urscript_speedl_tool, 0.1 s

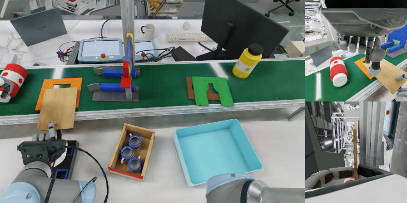R -348 642 318, -12 -9 99, -2 100 8, 3, tips -25 110 199, -22 129 203, -33 93 138, -54 91 136, -77 93 132. L -480 503 327, 0 100 1, 44 -1 90, 21, tips 4 109 195, 7 149 198, 21 107 130, 41 110 127, 63 116 119. Camera 825, 4 83 56, 100 -5 0

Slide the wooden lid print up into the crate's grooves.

speedl(in_tool([-0.005, -0.047, -0.011, 0.00, 0.00, 0.00]), a=5) # right
rq_move(255) # right
set_thumb([0.000, 0.000, 0.000]) # right
set_index([0.000, 0.000, 0.000]) # right
set_middle([0.000, 0.000, 0.000]) # right
set_ring([0.000, 0.000, 0.000]) # right
set_little([0.000, 0.000, 0.000]) # right
speedl(in_tool([0.000, 0.000, 0.000, 0.00, 0.00, 0.00]), a=5) # left
rq_move(188) # left
set_thumb([0.000, 0.000, 0.000]) # left
set_index([0.000, 0.000, 0.000]) # left
set_middle([0.000, 0.000, 0.000]) # left
set_ring([0.000, 0.000, 0.000]) # left
set_little([0.000, 0.000, 0.000]) # left
